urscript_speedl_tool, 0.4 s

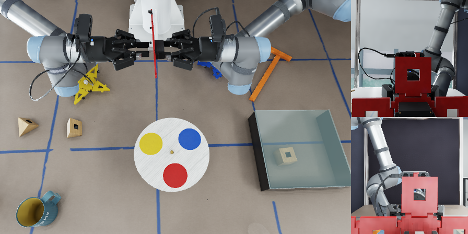R -66 536 463, 100 1 5, 5 1 -100, 32. L -16 539 467, -100 0 -4, -4 -1 100, 41. Camera 819, 4 91 41, 100 -5 0

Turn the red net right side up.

speedl(in_tool([-0.002, 0.000, -0.001, 0.00, 0.00, 0.00]), a=5) # right
rq_move(162) # right
speedl(in_tool([0.003, 0.000, 0.000, 0.00, 0.01, 0.00]), a=5) # left
rq_move(252) # left
